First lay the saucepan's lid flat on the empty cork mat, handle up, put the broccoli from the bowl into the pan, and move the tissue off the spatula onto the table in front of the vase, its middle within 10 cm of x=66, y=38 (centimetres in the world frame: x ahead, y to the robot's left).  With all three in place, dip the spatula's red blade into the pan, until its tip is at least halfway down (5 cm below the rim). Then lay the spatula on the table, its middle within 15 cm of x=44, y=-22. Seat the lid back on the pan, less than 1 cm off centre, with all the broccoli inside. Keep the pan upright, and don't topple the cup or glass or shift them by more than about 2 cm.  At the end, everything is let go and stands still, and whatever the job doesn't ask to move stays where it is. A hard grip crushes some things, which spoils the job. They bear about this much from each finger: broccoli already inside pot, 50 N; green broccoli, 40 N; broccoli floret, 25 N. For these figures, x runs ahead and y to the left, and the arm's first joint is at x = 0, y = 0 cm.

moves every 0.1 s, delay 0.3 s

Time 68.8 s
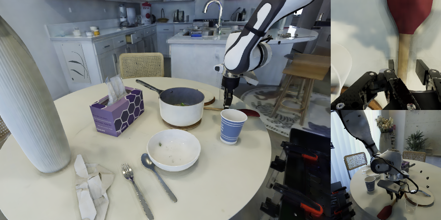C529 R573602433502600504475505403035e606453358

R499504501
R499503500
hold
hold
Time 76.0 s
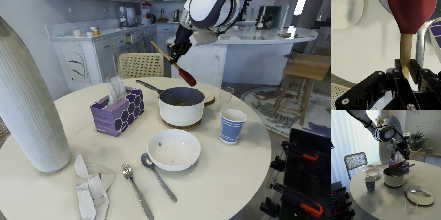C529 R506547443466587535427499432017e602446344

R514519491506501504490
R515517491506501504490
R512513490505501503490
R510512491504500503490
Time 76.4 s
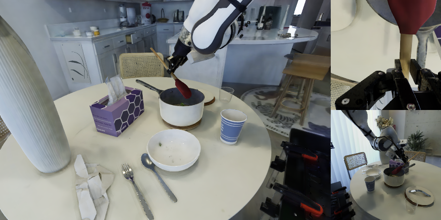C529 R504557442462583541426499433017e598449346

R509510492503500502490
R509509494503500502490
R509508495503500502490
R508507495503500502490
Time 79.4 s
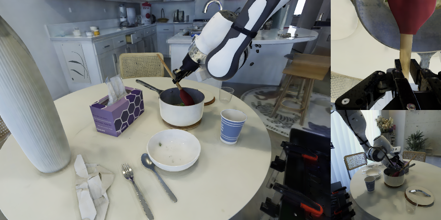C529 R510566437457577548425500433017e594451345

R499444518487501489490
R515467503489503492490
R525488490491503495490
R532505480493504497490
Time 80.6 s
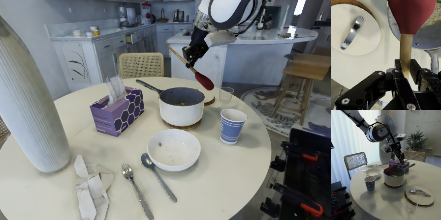C529 R525549436477592533419501442017e611440336

R544506474497506500490
R543506475498506500490
R543506476498506500490
R543505476498506500490
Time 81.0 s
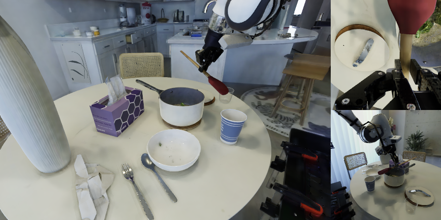C529 R540551427481594530415500447017e618436329

R543505476498506500490
R543504477498507499490
R543504477498507499490
R543505477498507499490
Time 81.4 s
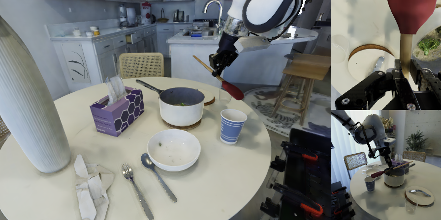C529 R553554420485595527412499452017e625434323

R544506476498506499490
R543511477497507498490
R541515478496508498490
R533524483493509497490
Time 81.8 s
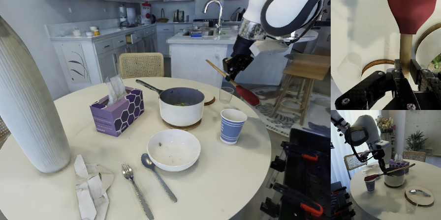C529 R566557413488596526409500458017e631433317

R526532488491510497490
R516539495490510496490
R507546500489509496490
R501551504490507496490
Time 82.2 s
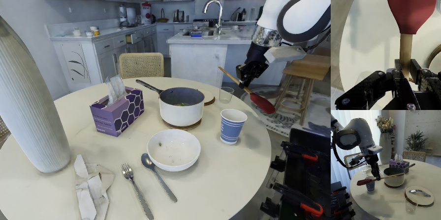C529 R577563406492597522406500465017e634433314

R497554509491505496490
R494555513492503496490
R492556515493503496490
R491542515496502498490
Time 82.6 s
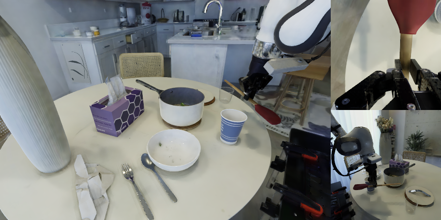C529 R582575402498599513404501471017e630434320

R490539514497502498490
R490536513497502499490
R489533512497502499490
R489527511
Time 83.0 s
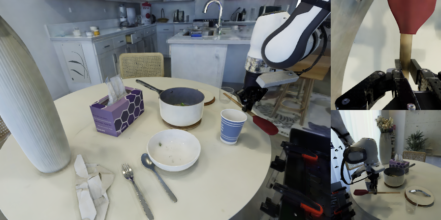C529 R583588402503600506404504472017e621437332

R489525511
R488523510
R489521509499501501490
R489519508
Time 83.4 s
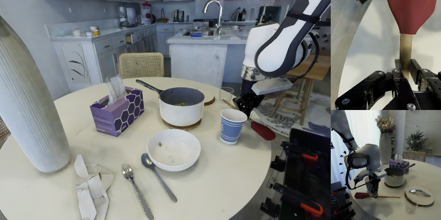C529 R583595403505600503404506473017e616440340

R489518509
R489517509
R489517509
R490516508500501501490
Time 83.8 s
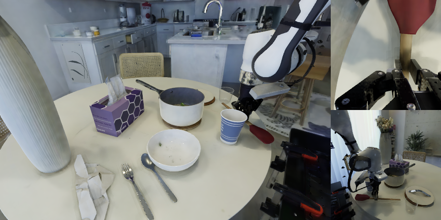C529 R583599403506600502404506473017e613442343

R490513508
R490511508
R489508508
R489507508
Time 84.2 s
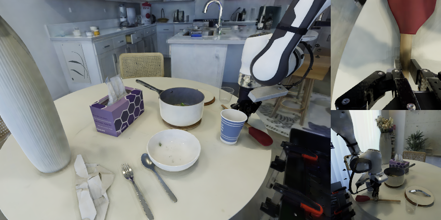C529 R583602403506600501404506473017e611444345

R490507508
R490507507
R492507506
R494505504
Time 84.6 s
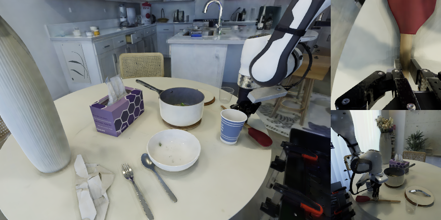C529 R583603403506600501404506473017e610444346

R497503502
hold
hold
hold
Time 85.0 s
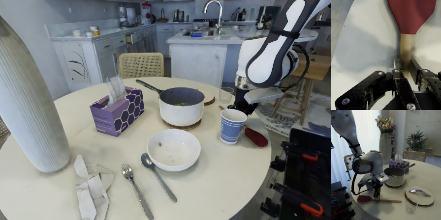C529 R580605405505600502403506474017e609446348

hold
R501500499499499500524
R501500499499499500524
R501500499500499500524
R502499500500499500515
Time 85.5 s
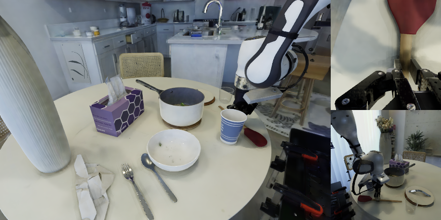C529 R580605405505600502403505475017e608446348

R502499500500500500506
hold
hold
hold
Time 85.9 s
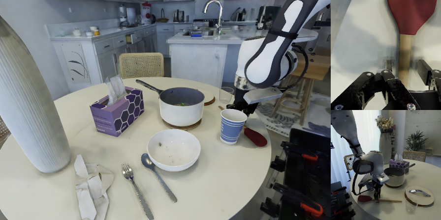C529 R580605405505600501404505474041e608446348

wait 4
R500486499
R500473499
R500452499500500500507
R501435497499500499507
R501426498499499499510
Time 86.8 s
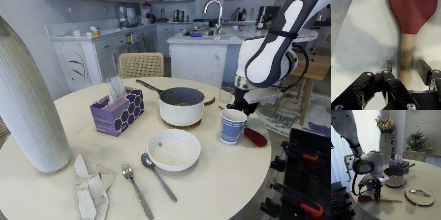C529 R580604406505600502404505474041e609445347

R500423500499499499505
R497435507499500499508
R493447514499501499500
R488465524499503499506
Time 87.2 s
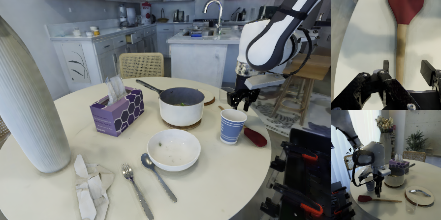C529 R579592407505600502403505474049e615440340

R484478532498504500500
R480490537498506500506
R478498541497506499500
R478503544497506499505
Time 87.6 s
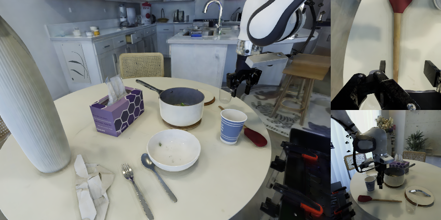C529 R576574412503600503403504475059e622436331

R477506546497506499500
R476507547497506499505
R476506547497506499500
R476505547497507498506
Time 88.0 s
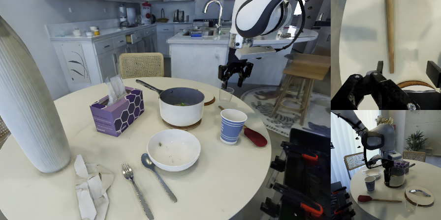C529 R570570423502600503402502480065e618438336

R476505547497507499500
R475504547497507499506
R475505547497507499500
R474505547497508499505
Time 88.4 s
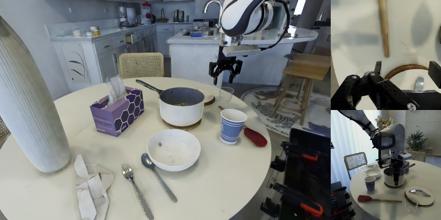C529 R564571435501600503401501484071e612443344

R474505547497508499500
R473505548497508499506
R473505547497508499500
R479505535498506498500
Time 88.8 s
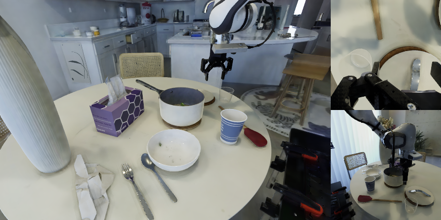C529 R558571448500600502401500488077e607449353

R481505532498506498500
R482504529498506499500
R482503528498506499500
R486503522498505499500
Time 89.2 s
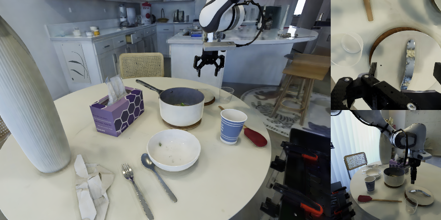C529 R552571459500600502400500493081e602457360

R487503519498504499506
R488503516498504499506
R489503514498504499500
R489502513498504498500
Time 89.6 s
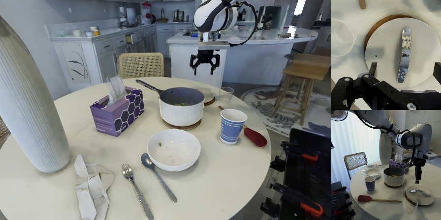C529 R548571466499600502400499495082e599463365

R490503512498504498500
R490503511498504499500
R490503511498504499500
R491503509498504499500
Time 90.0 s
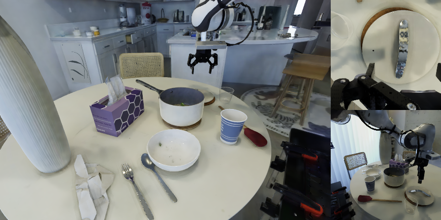C529 R546571470499600501400499496087e598467368

R493502506498504499500
R493502503498503499500
R494502501498503498500
R495502500498503498500
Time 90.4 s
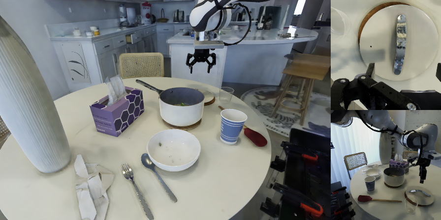C529 R545571473499600501400499498087e597470369

R495502499498503498500
R495502500
R496502500
R497501500
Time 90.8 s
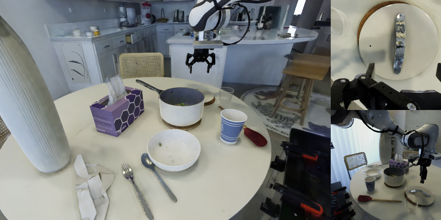C529 R544572473499600500400499499087e597471370

hold
hold
R502499500
R503499500
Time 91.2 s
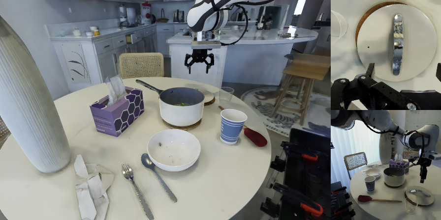C529 R543572473500600499400500500087e596473371

R502499499
R501499499
hold
hold
